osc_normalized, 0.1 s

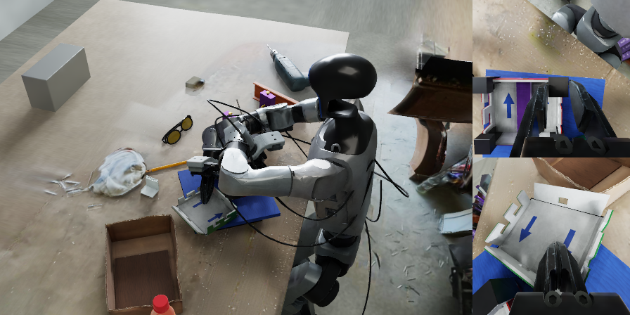R 309 109 75, -16 77 -62, 97 0 -24, 0. L 182 -4 123, -35 -32 -88, -67 74 0, 23. Camera -112 938 1047, 28 -70 -66, -93 -38 0

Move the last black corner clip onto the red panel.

[0.000, 0.000, 0.000, 0.000, 0.000, 0.000, 1.00, 0.013, 0.000, -0.002, 0.000, 0.000, 0.000, 1.00]
